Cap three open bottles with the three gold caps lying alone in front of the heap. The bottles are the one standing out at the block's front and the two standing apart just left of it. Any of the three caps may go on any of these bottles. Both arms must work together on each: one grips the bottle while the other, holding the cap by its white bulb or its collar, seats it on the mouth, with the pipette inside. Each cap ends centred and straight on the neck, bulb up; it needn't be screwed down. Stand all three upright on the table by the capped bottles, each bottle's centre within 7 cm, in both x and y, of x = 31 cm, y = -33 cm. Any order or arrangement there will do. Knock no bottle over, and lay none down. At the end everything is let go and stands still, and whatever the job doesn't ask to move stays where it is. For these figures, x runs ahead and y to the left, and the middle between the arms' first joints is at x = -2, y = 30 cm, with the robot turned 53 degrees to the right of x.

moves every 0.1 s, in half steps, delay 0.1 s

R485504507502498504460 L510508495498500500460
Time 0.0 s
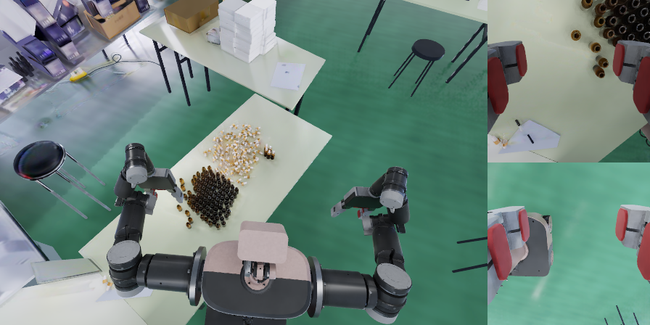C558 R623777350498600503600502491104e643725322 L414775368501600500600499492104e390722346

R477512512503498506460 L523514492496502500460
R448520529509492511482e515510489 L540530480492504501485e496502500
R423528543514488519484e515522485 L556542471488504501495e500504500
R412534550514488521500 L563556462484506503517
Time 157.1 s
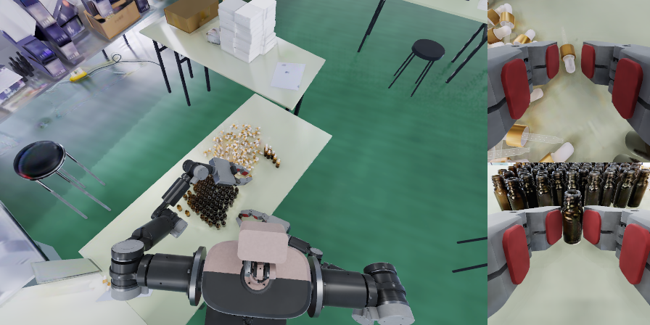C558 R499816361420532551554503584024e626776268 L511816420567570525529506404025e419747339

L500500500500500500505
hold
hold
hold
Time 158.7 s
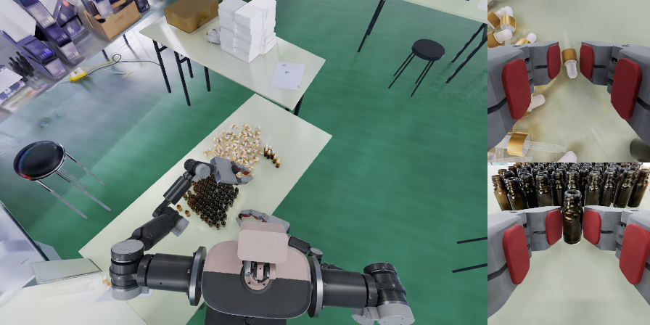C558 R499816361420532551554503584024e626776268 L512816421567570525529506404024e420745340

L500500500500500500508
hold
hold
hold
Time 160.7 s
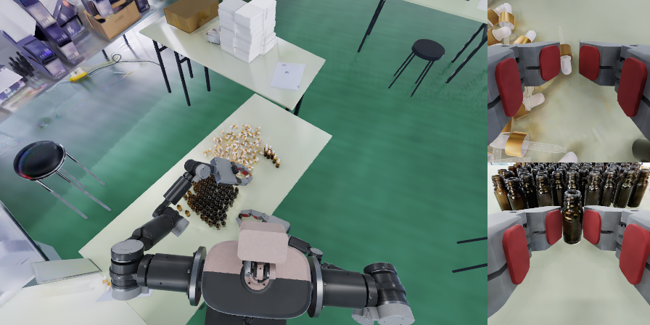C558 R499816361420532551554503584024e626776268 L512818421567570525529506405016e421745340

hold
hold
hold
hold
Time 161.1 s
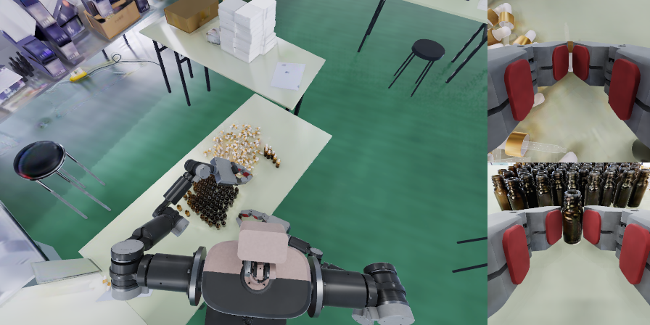C558 R499816361420532551554503584024e626776268 L512818421567570525529506405016e421745340

hold
hold
hold
hold
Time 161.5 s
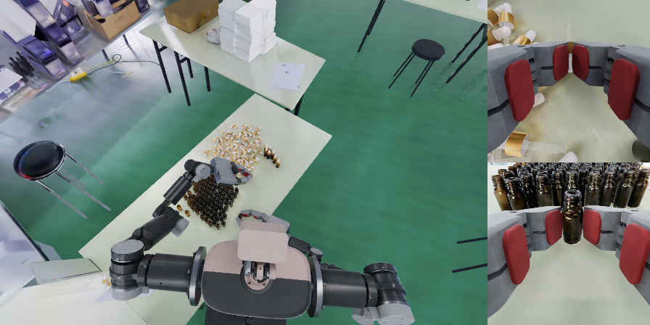C558 R499816361420532551554503584024e626776268 L512818421567570525529506405014e421745340

hold
hold
hold
hold
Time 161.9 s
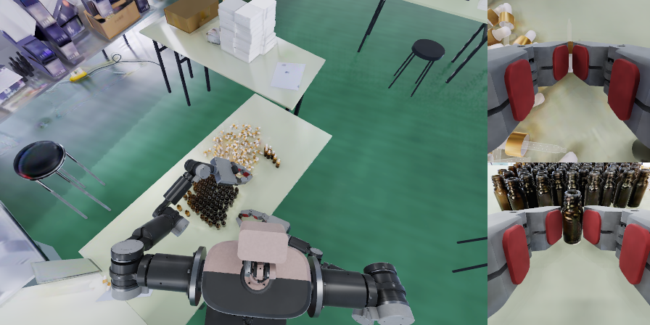C558 R499816361420532551554503584024e626776268 L512818421567570525529506405015e421745340

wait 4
L500498500500500500519
L500494500500500500519
L502494502500500500507
L504498502
L508498503500496500500
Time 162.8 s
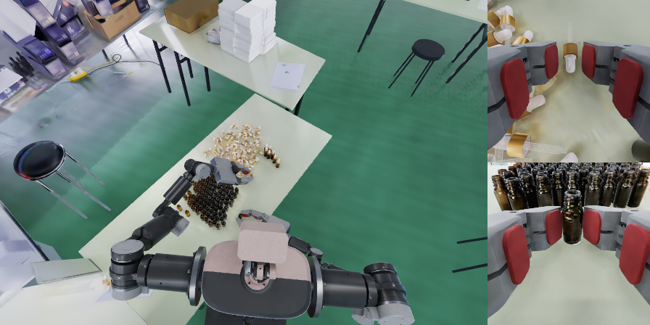C558 R499816361420532551554503584024e626776268 L513817421567570525529506404027e421745340

L512500505500494500505
L514502503500494500505
L514502503500494500500
L512502503500496500500
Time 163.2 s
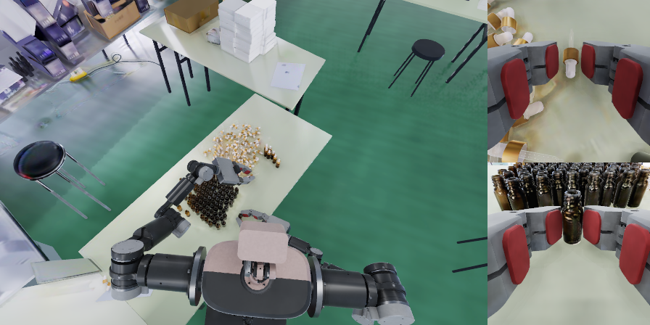C558 R499816361420532551554503584024e626776268 L515817423565570528534506406026e423746339

L508502501498496500505
L504502500
hold
hold
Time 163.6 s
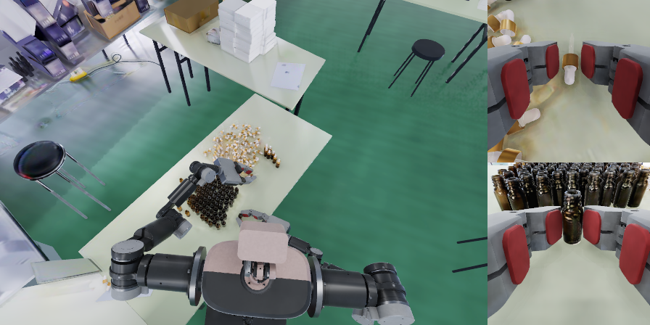C558 R499816361420532551554503584024e626776268 L516817423565570529535506407027e424747339

L500500500500500500507
hold
hold
hold
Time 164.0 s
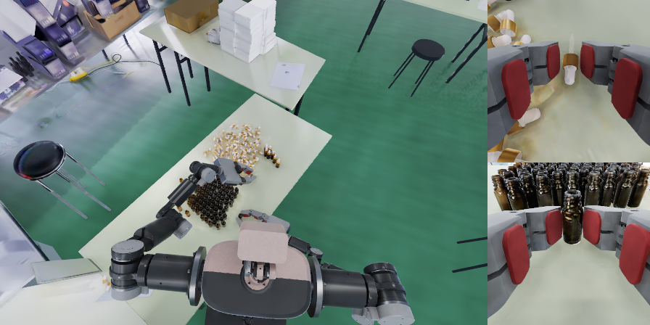C558 R499816361420532551554503584024e626776268 L517817423565570529535506407028e424747339

L500500500500500500506
hold
hold
hold
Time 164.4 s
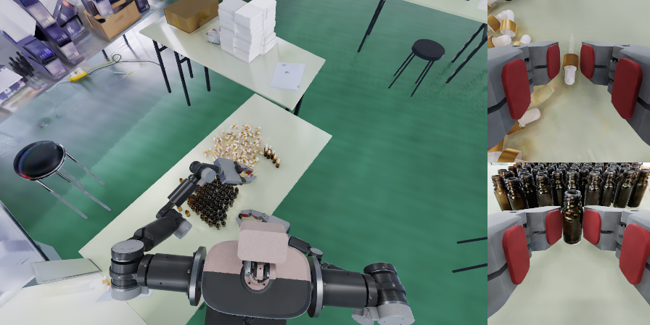C558 R499816361420532551554503584024e626776268 L517817423565570529535506407027e424747339

L500500500500500500506
hold
hold
hold
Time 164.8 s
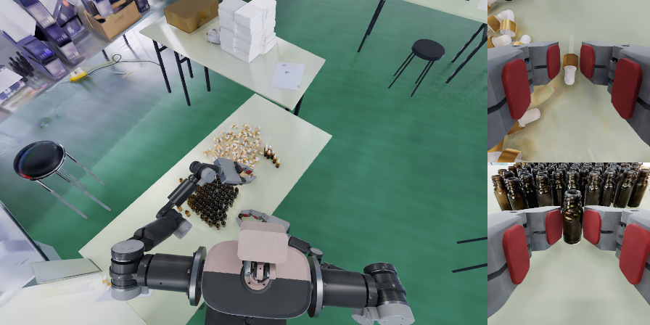C558 R499816361420532551554503584024e626776268 L517817423565570529535506407025e424747339

L500500500500500500508
hold
hold
hold
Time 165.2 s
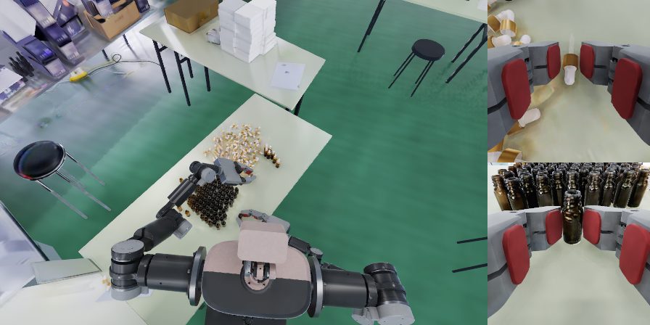C558 R499816361420532551554503584024e626776268 L517817423565570529535506407028e424747339

L500500500500500500506
hold
hold
L500500500500500500505
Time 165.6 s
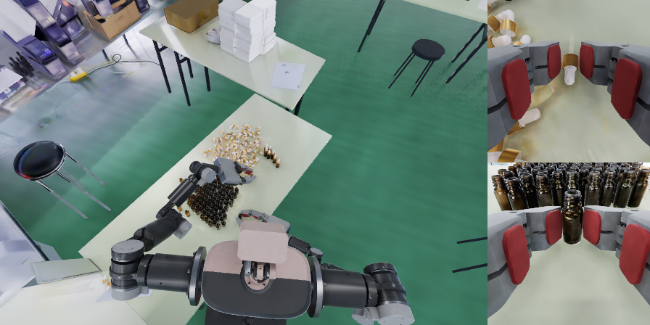C558 R499816361420532551554503584024e626776268 L517817423565570529535505407030e424747339

L500500500500500500506
hold
hold
L500500500500500500506
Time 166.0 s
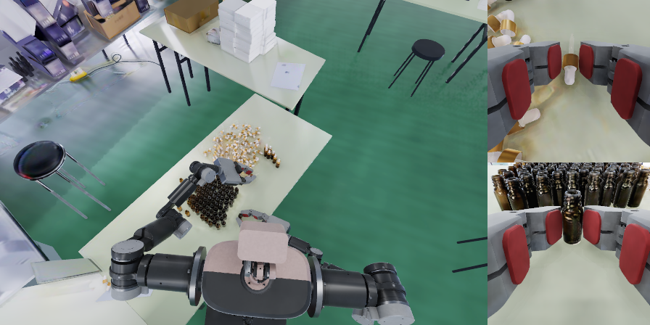C558 R499816361420532551554503584024e626776268 L517817423565570529535505407031e424747339

L500500500500500500506
hold
hold
L500500500500500500507
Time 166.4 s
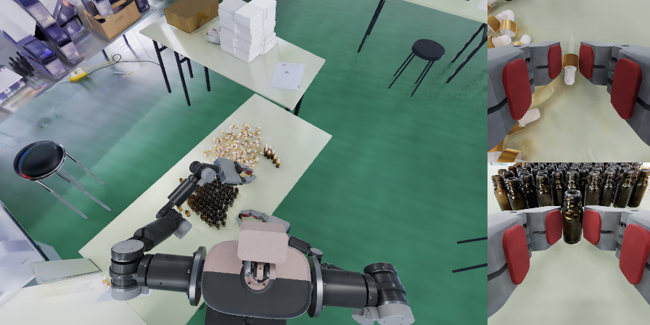C558 R499816361420532551554503584024e626776268 L517817423565570529535505407035e424747339

hold
hold
hold
L500500500500500500507
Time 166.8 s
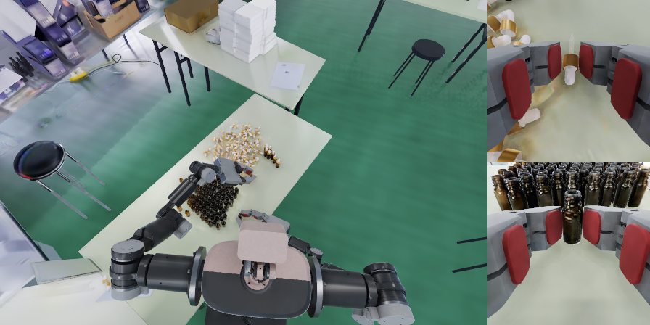C558 R499816361420532551554503584024e626776268 L517817423565570529535505407035e424747339

hold
hold
hold
L500500500500500500508
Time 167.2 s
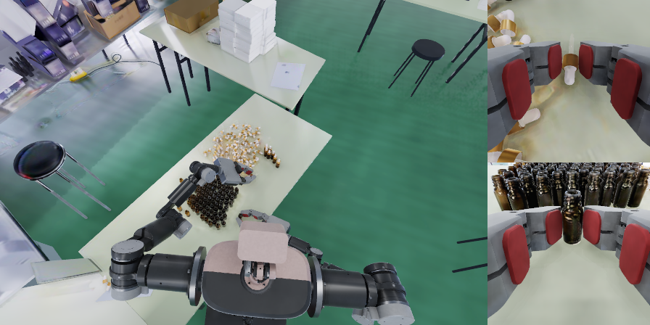C558 R499816361420532551554503584024e626776268 L517817423565570529535505407035e424747339

hold
hold
hold
L500500500500500500507
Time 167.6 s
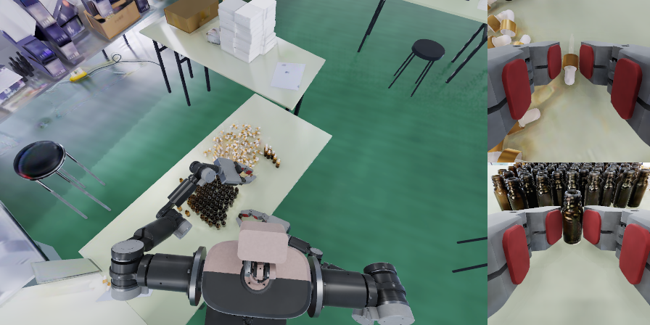C558 R499816361420532551554503584024e626776268 L517817423565570529535505407035e424747339

hold
hold
hold
L500500500500500500506
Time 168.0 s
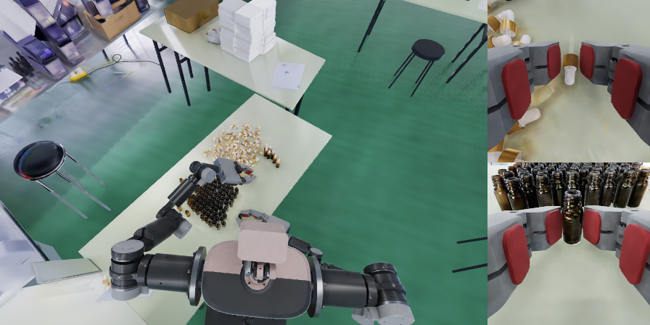C558 R499816361420532551554503584024e626776268 L517817423565570529535505407035e424747339

hold
hold
L500500500500500500505
L502500500500500500506
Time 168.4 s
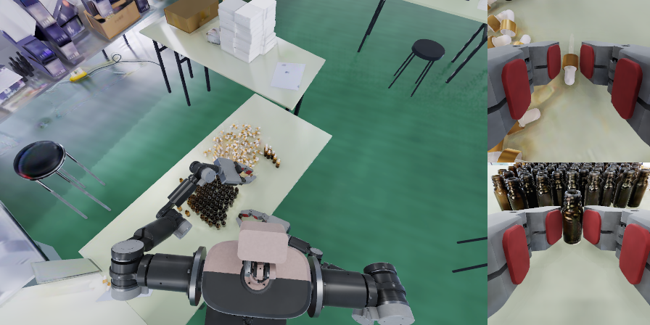C558 R499816361420532551554503584024e626776268 L517817423565570529535505407035e424747339

hold
hold
L500500500500500500488
L500500500500500500485
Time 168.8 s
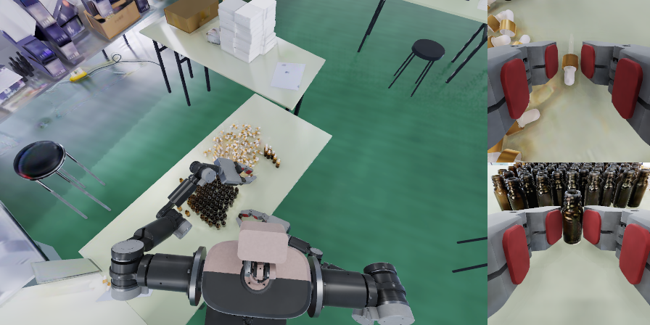C558 R499816361420532551554503584024e626776268 L517817423565570529535505407021e424747339

hold
hold
hold
hold
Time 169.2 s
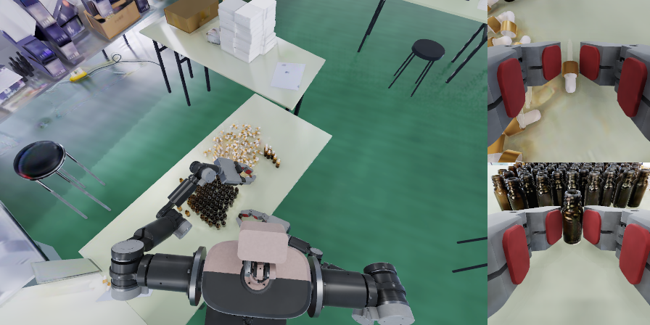C558 R499816361420532551554503584024e626776268 L517817423565570529535506407014e424747339

hold
hold
hold
L500500500500500500518
